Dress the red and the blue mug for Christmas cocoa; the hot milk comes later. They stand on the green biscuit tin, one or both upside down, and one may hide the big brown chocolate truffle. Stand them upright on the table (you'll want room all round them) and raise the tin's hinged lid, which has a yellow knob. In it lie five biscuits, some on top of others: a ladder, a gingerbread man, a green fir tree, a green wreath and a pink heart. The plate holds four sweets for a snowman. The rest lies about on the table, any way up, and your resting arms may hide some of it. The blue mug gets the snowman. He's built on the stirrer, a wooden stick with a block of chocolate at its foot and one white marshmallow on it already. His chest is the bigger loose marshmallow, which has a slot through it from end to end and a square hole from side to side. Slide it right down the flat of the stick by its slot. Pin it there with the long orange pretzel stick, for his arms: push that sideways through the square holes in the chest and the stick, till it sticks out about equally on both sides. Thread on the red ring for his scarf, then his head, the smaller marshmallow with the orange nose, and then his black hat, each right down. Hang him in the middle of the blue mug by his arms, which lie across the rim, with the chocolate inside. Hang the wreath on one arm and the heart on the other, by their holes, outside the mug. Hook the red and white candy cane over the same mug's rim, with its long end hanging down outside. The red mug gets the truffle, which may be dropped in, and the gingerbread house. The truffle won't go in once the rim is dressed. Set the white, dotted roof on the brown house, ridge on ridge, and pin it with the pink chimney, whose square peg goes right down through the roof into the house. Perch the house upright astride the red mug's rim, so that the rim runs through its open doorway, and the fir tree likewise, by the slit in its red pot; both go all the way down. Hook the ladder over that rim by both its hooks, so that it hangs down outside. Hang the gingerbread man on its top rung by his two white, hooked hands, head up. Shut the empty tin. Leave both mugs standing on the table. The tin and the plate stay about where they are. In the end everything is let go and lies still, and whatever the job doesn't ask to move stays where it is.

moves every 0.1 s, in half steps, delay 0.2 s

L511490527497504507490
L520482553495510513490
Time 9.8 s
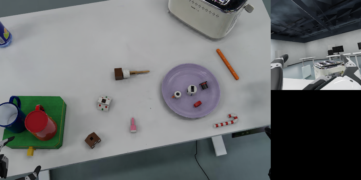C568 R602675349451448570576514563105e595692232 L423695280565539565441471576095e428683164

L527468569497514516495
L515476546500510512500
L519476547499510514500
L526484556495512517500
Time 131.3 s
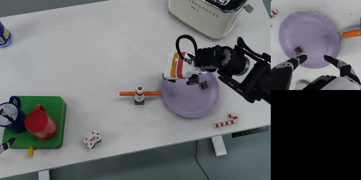C568 R535713341523597503405522522036e583628285 L414692296562578506501492600045e386632203

R528512503508482489500
R524510501506486491500
R530510504509482487500
R530510502509482487500
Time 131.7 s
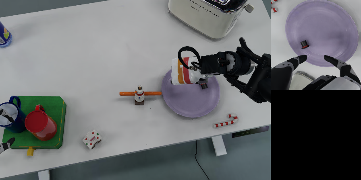C568 R542715342531594516405530507036e584628285 L414692296562578506501492600045e386632203

R516506501505490495500
R514506501505492497500
R516506503505490495500
R518508501503490493500
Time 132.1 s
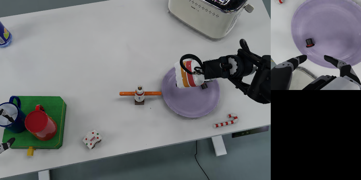C568 R546717343535590524407536499036e584627284 L414692296562578506501492600045e386632203

R516506501503490493500
R516506501503490494500
R514506501505490495500e492488500
R512506500503494496500e492486500
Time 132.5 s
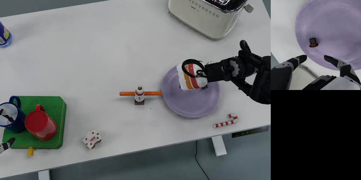C568 R549718343537588530409541493036e584627284 L414692296562578506501492600045e386632203

R504502499
hold
hold
hold
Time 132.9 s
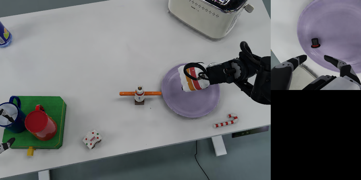C568 R550719343538587532410542491036e583626284 L414692296562578506501492600045e386632203

R520520504505490493500
R533536508508482489500
R528534503506486491500
R515532505503494496500
R507532505
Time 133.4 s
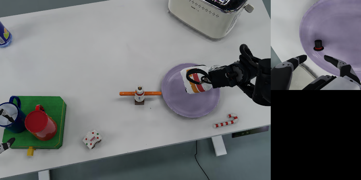C568 R554722345539584539413547486036e583627285 L414692296562578506501492600045e386632203

R509534504e480520506
R507528503e480514506
R506520503
R504516503500500500489
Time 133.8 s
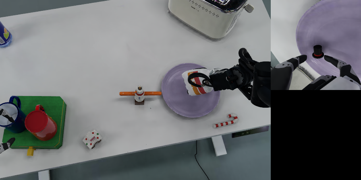C568 R556728346539583540413547485036e581631286 L414692296562578506501492600045e386632203

R504516501500500500489
R504518501
R504518501
R502512500
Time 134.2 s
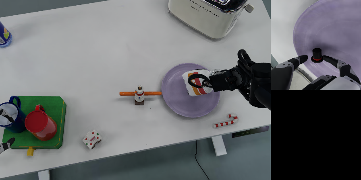C568 R557731346539583540414548485032e580633286 L414692296562578506501492600045e386632203

R502506500500500500492
R500504500500500500492
R500504500500500500478
R502506500498500500481
